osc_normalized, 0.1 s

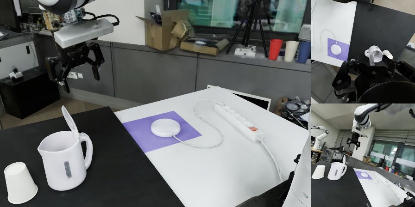R 527 293 375, 2 -13 -99, -21 97 -13, 88. Camera -142 438 650, 78 -44 -45, -49 -87 0

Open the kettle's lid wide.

[-0.002, 0.001, 0.001, 0.000, 0.000, 0.000, -1.00]
